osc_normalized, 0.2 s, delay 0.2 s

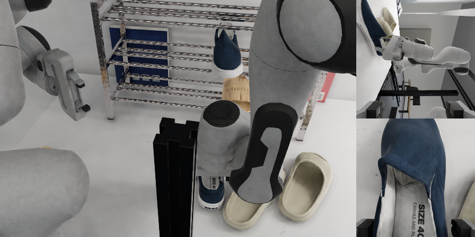R 325 2 51, 24 2 -97, 12 -99 1, 77. L 390 355 229, -53 -85 0, 0 0 100, 66. Camera -225 4 704, 76 12 -64, 16 -99 0

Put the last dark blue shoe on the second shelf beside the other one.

[0.000, 0.006, 0.019, -0.005, -0.002, 0.001, 0.28, 0.000, 0.000, 0.000, 0.000, 0.000, 0.000, -0.68]
